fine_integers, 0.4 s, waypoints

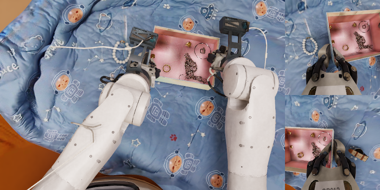R 587 -301 58, 58 -2 -82, -13 -99 -7, 3. L 563 -96 59, 64 -32 -70, -32 -94 14, 5. Camera 303 9 871, 19 -10 -98, -2 -99 10
58666,-30085,5849,-29621,2211,-9472,278,56266,-9613,5950,26558,-3564,10658,488

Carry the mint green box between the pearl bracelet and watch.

58568,-30058,4732,-29621,2205,-9413,0,56117,-9690,4784,26581,-3577,10544,0
